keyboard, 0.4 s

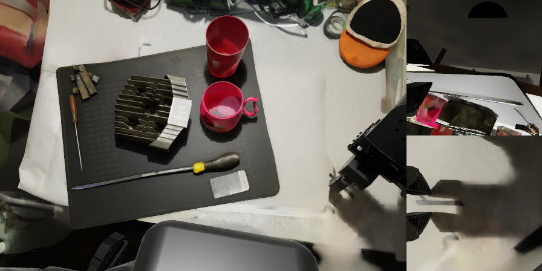R 335 818 60, 7 99 -9, -70 -1 -71, 25. L -190 825 -86, 44 43 79, -10 -85 52, 26. Camera 856, 1 98 20, 100 -1 0

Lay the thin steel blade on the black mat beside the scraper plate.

R> d1 x1
